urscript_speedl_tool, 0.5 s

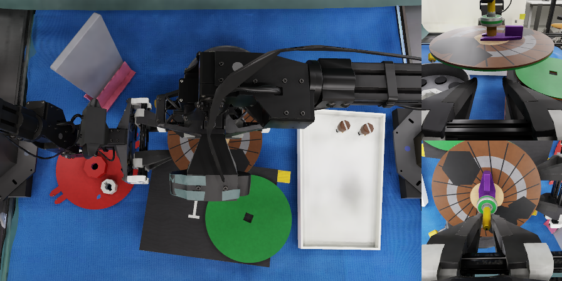R -5 559 142, 0 100 0, -100 0 1, 9. L -63 653 142, 100 0 0, 0 0 -100, 30. Camera 792, -2 98 21, 100 2 0

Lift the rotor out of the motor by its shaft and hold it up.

speedl(in_tool([0.000, 0.000, 0.000, 0.00, 0.00, 0.00]), a=5) # right
rq_move(255) # right
speedl(in_tool([-0.002, 0.000, 0.055, 0.01, 0.00, -0.01]), a=5) # left
rq_move(144) # left
